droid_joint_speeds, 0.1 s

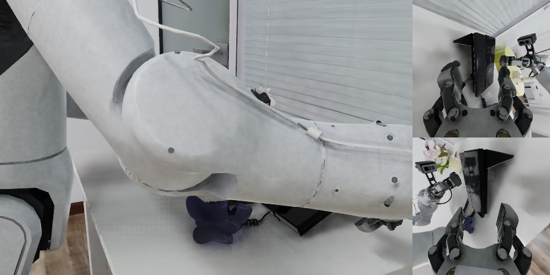R joints -54 -53 76 -52 4 -35 79, 478 -275 92, 26 84 -47, 34 -54 -77, 70. L joints 77 -92 -66 -80 42 -8 -24, 477 -68 104, 66 -70 -27, -32 -58 75, 72. Camera 9 -720 379, 39 87 -29, 91 -41 0

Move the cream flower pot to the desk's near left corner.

[-0.04, 0.06, 0.03, -0.06, 0.00, 0.03, 0.00, 0.38, 0.77, 0.31, -0.23, -0.68, -0.33, -0.05, 0.31, 0.43]
